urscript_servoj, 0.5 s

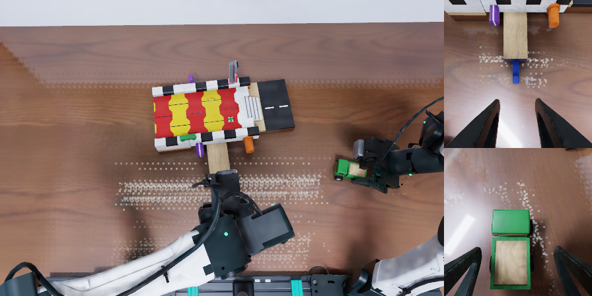R joints -26 107 60 -53 -35 -108, 286 -290 40, 14 57 -81, 98 -22 2, 76. L joints -69 80 58 -58 -28 -73, 172 39 135, 51 5 -86, 12 -99 1, 40. Camera 54 30 794, 35 2 -93, 0 -100 -2
servoj([-0.4585, 1.8612, 1.0475, -0.9286, -0.6165, -1.8865]) # right
rq_move(41) # right
servoj([-1.2070, 1.4045, 1.0105, -1.0079, -0.4871, -1.2654]) # left
rq_move(144) # left

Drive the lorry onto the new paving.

servoj([-0.4493, 1.8673, 1.0133, -0.9085, -0.6413, -1.8677]) # right
rq_move(44) # right
rq_move(143) # left
